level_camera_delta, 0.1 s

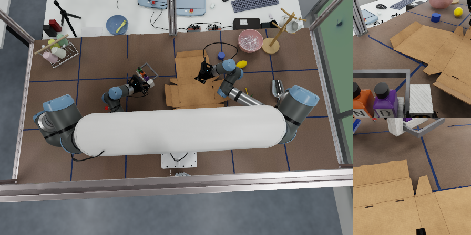R 137 1476 656, -63 77 5, 10 2 99, 2. L -225 1466 603, 55 69 47, 65 0 -76, 30. Camera 1628, -1 97 23, 100 1 0

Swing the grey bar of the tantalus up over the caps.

R463522453503493511498 L577498480500545499470
